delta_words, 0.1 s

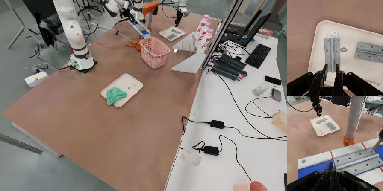R -42 640 1352, 68 71 17, 24 0 -97, 0. L 448 782 1627, 0 100 -1, -56 0 -83, 23. Camera 858, 4 81 58, 100 -5 0

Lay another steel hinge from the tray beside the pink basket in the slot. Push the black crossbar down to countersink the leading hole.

R left 19 up 14 near 2 tipleft 1 L left 3 down 23 away 4 close 1
